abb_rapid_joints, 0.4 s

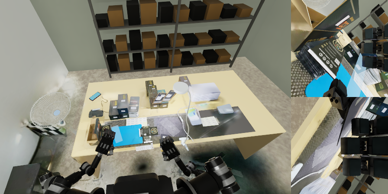R joints 100 -53 -138 -67 43 -67 -49, 417 -222 95, 73 -15 -67, -66 14 -74, 0, tips -110 -76 122, -89 -84 103, -55 -88 105, -34 -107 99. L joints -83 -37 -54 88 -48 58 -129, 495 265 126, 66 20 -73, 73 9 68, 64, tips -109 57 137, -122 129 136, -98 150 137, -74 168 129. Camera -127 -38 1317, 68 -4 -73, -10 -99 -3
T_ROB_R: MoveAbsJ [100.0,-52.8,-138.2,-66.6,42.8,-66.8,-48.5], vmax, fine, tool0;
T_ROB_R: g_MoveTo 0.0;
T_ROB_R: Set_thumb [-110.0,-75.6,121.6];
T_ROB_R: Set_index [-89.2,-83.8,103.1];
T_ROB_R: Set_middle [-55.0,-88.3,105.0];
T_ROB_R: Set_ring [-33.7,-106.7,98.5];
T_ROB_L: MoveAbsJ [-83.2,-37.2,-54.4,88.2,-48.5,57.7,-129.5], vmax, fine, tool0;
T_ROB_L: g_MoveTo 63.5;
T_ROB_L: Set_thumb [-108.6,57.1,137.0];
T_ROB_L: Set_index [-121.7,129.0,136.2];
T_ROB_L: Set_middle [-98.0,149.7,136.5];
T_ROB_L: Set_ring [-73.6,168.2,129.1];

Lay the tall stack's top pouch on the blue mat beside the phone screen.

T_ROB_R: Set_thumb [-110.1,-75.4,121.8];
T_ROB_R: Set_index [-89.8,-84.6,103.6];
T_ROB_R: Set_ring [-33.6,-106.5,98.4];
T_ROB_L: MoveAbsJ [-82.4,-37.2,-54.4,82.8,-44.1,65.6,-133.1], vmax, fine, tool0;
T_ROB_L: g_MoveTo 64.7;
T_ROB_L: Set_index [-123.6,131.3,136.3];
T_ROB_L: Set_middle [-99.4,151.6,136.6];
T_ROB_L: Set_ring [-75.4,170.7,129.1];
